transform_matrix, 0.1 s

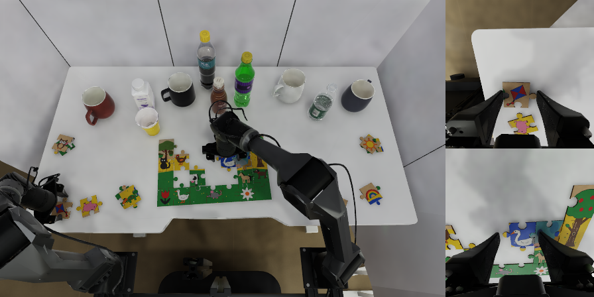R 327 -27 17, 0 -1 -100, 4 -100 1, 74. L 172 482 12, 0 0 -100, 100 -5 0, 63. Camera 0 -8 850, 39 -1 -92, -1 -100 0
right matrix: 0.999 0.036 -0.002 0.327 0.036 -0.999 -0.014 -0.027 -0.003 0.014 -1.000 0.017; gripper: 0.074
left matrix: 0.049 0.999 0.000 0.172 0.999 -0.049 0.005 0.482 0.005 -0.001 -1.000 0.012; gripper: 0.063

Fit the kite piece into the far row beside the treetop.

right matrix: 0.999 0.036 -0.001 0.328 0.036 -0.999 -0.013 -0.027 -0.001 0.013 -1.000 0.039; gripper: 0.073
left matrix: 0.054 0.998 -0.011 0.171 0.999 -0.054 0.003 0.480 0.003 -0.011 -1.000 0.034; gripper: 0.056
